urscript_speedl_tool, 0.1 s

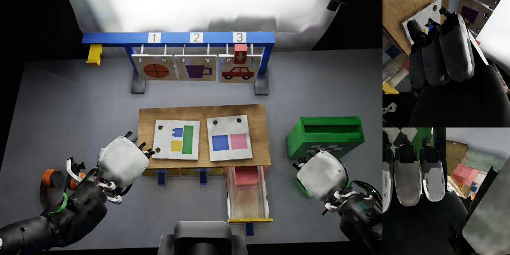R 277 795 142, -8 100 -4, 49 0 -87, 81, tips 36 129 71, 40 21 79, 26 76 4, 40 74 -8, 53 73 -26. L -207 727 168, 22 97 -9, 57 -6 82, 82, tips 32 -129 73, 33 -22 78, 20 -73 12, 33 -72 -2, 47 -71 -16. Camera 862, -7 93 35, 100 7 0

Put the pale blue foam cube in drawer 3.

speedl(in_tool([0.000, 0.000, 0.000, 0.00, 0.00, 0.00]), a=5) # right
rq_move(26) # right
set_thumb([0.000, 0.000, 0.000]) # right
set_index([0.000, 0.000, 0.000]) # right
set_middle([0.000, 0.000, 0.000]) # right
set_ring([0.000, 0.000, 0.000]) # right
set_little([0.000, 0.000, 0.000]) # right
speedl(in_tool([0.142, 0.023, 0.000, -0.09, -0.05, -0.52]), a=5) # left
rq_move(16) # left
set_thumb([0.000, 0.000, 0.000]) # left
set_index([0.000, 0.000, 0.000]) # left
set_middle([0.000, 0.000, 0.000]) # left
set_ring([0.000, 0.000, 0.000]) # left
set_little([0.000, 0.000, 0.000]) # left
